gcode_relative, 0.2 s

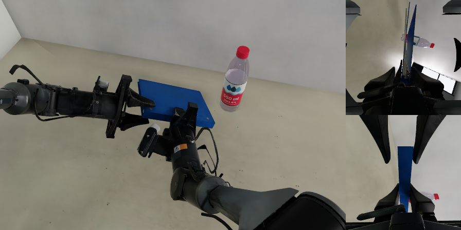R 415 43 138, 89 34 -30, 39 -23 89, 21. L 392 113 162, 40 -82 -42, 43 -23 87, 43. Camera 18 -54 691, 58 16 -80, 26 -97 0

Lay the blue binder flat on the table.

T1 G91 G1 X0.3 Y-1.8 Z-1.7 A-0.2 B0.1 C0.0 S0.0
T2 G91 G1 X0.7 Y-0.2 Z0.3 A0.4 B0.0 C-0.1 S0.0
